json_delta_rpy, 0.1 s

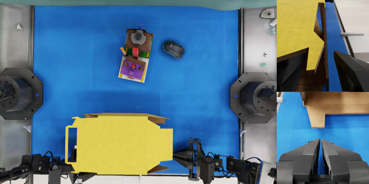R -236 -152 21, 0 91 -41, 100 0 0, 0. L -263 135 54, 0 -100 -7, -100 0 -1, 37. Camera 3 -3 722, 2 0 -100, 2 -100 0

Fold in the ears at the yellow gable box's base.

{"right": {"grip": 0.01}, "left": {"position": {"x": -0.2, "y": 0.0, "z": 0.6}, "grip": 0.56}}
